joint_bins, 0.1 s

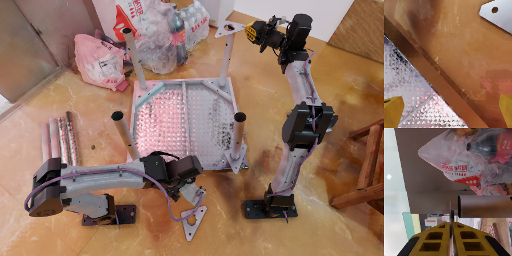R joints -6 119 117 2 -58 89, 568 -233 412, 62 79 0, 1 -1 -100, 2. L joints -77 80 58 -44 -6 61, 89 3 132, 19 -36 -91, -65 65 -39, 94. Camera -145 4 900, 51 -2 -86, -4 -100 0

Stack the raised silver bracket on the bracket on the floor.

129 122 116 133 123 122 0 131 126 128 129 127 123 255
